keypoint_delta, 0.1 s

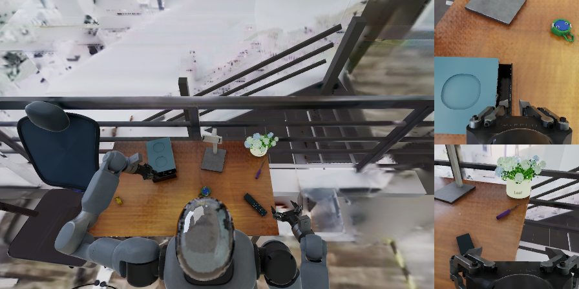R 308 1155 398, -20 57 80, 97 0 25, 103. L -345 1193 573, 48 86 15, 28 1 -96, 19. Camera 1268, -1 84 55, 100 1 0

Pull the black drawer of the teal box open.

L499500506498501501501501492
